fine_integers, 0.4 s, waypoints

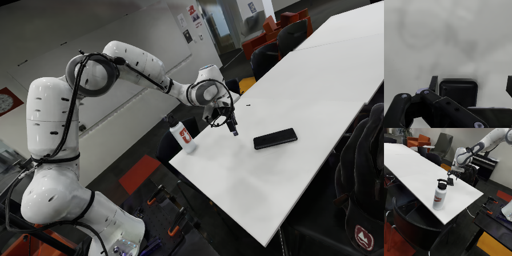R 648 -31 122, -1 1 -100, 77 64 0, 83. Camera 195 -604 615, 36 82 -44, 68 -56 -48
64837,-3121,12207,-13370,-28299,-28,8302

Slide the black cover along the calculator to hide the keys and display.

64436,-3122,12798,-13625,-28303,25,8337
